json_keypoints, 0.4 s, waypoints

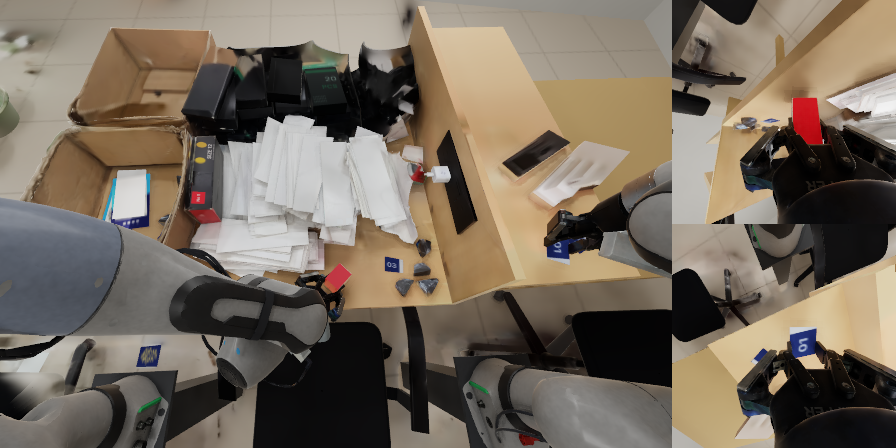R 289 -509 274, -1 1 -100, 36 93 0, 45. L 269 -47 60, 54 -53 -65, 72 70 3, 43. Camera 124 -26 793, 40 -4 -92, -4 -100 3
{"right": {"points": [289.6, -509.8, 393.7, 277.2, -539.6, 273.6, 300.6, -478.7, 273.8]}, "left": {"points": [204.1, 16.1, 138.2, 291.9, -25.1, 60.8, 246.8, -69.1, 58.7]}}

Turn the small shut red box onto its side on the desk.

{"right": {"points": [289.5, -509.7, 393.5, 284.2, -521.0, 273.5, 293.3, -497.3, 273.5]}, "left": {"points": [203.8, 10.0, 126.3, 274.6, -48.6, 48.3, 257.8, -64.4, 48.3]}}
